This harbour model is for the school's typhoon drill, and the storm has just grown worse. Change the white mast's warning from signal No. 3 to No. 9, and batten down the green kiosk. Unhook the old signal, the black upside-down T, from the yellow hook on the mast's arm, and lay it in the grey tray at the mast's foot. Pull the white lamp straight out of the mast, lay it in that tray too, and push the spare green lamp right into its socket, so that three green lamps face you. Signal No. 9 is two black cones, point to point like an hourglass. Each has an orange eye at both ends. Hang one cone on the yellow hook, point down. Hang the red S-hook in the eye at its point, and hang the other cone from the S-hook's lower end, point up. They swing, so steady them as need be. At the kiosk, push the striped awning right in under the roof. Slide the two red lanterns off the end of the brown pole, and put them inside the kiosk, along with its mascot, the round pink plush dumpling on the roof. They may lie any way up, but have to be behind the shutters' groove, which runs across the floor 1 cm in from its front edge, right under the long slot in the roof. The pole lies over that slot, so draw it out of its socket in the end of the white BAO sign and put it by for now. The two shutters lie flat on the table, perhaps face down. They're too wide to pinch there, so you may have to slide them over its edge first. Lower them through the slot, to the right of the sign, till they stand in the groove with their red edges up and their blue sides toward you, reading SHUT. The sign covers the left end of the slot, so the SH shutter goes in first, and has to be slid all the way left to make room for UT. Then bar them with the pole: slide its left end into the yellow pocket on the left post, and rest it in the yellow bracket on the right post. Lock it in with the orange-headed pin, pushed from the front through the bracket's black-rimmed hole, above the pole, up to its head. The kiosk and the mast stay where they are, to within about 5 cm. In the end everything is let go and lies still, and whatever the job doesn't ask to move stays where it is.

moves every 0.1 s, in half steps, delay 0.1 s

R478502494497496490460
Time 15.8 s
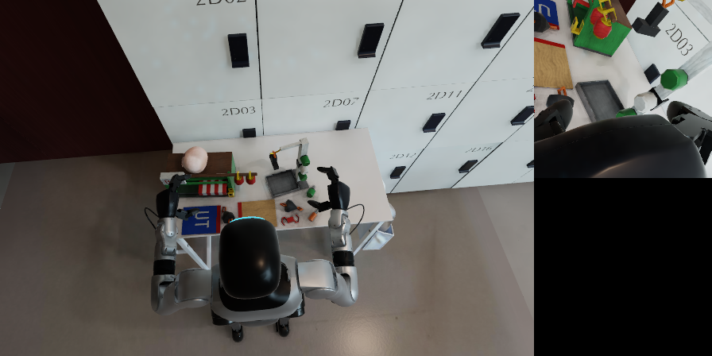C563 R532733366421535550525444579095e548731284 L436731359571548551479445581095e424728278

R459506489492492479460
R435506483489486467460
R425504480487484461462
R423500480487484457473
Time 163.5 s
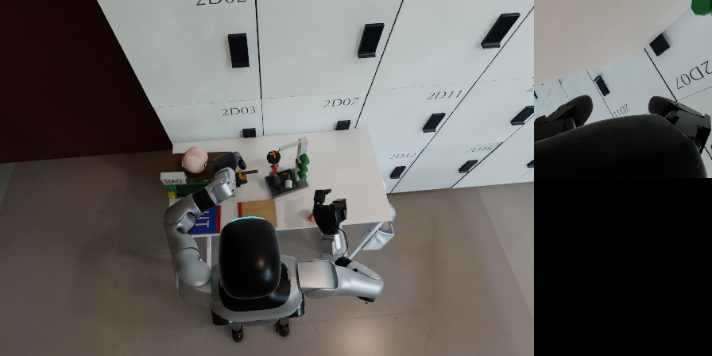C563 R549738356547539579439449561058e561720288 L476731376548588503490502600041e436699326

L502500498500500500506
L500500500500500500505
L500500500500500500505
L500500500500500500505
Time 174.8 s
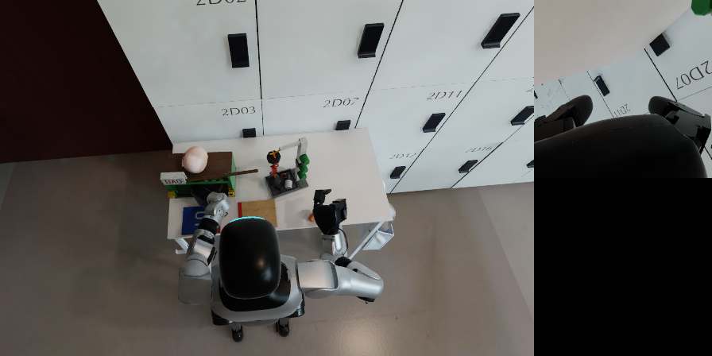C563 R549738356547539579439449561058e561720288 L442754386522521595404522517029e446727311

L505502514
L505502512
L505502506
L506500502
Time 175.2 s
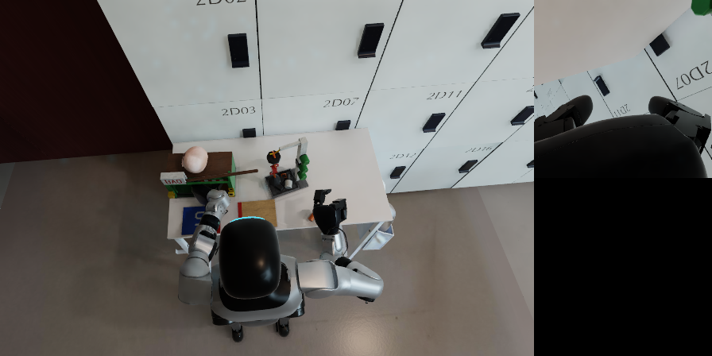C563 R549738356547539579439449561058e561720288 L442754389522521595404522517029e447726313

L506498500500502502519
L508496503502504502519
L508496503502504502515
L508498501502504502510
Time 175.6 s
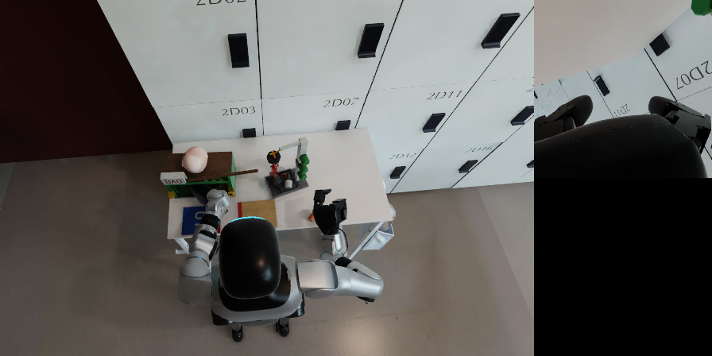C563 R549738356547539579439449561058e561720288 L442754389521521595404522517034e447725313

L506498500500502502508
L506498500500502502506
L504500500500502502505
L502500500500502502505
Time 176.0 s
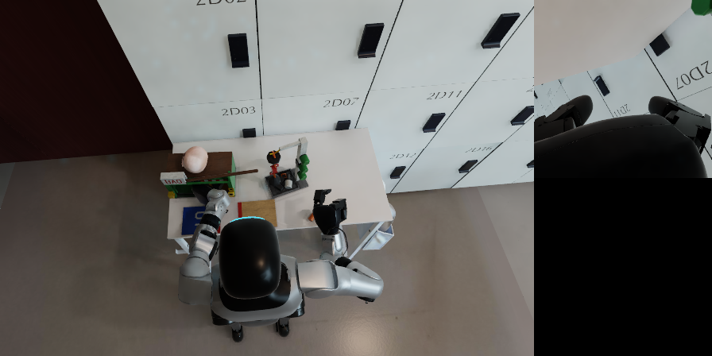C563 R549738356547539579439449561058e561720288 L443754389522521595404522518037e447725313

L500500500500500500505
L500500500500500500505
L500500500500500500505
L500500500500500500505
L500500500500500500505
L501500490500500500505
L504498478
